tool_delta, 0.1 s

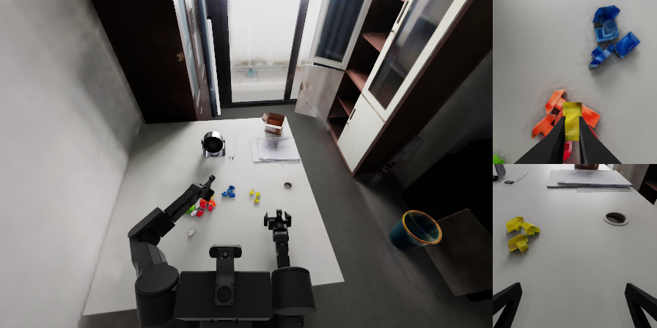R 178 1097 537, -1 36 93, 100 -2 2, 99. L -202 1074 643, 24 90 36, 85 -1 -53, 13. Camera 1158, 1 77 63, 100 -1 0

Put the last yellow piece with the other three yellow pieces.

L515535514499503504495
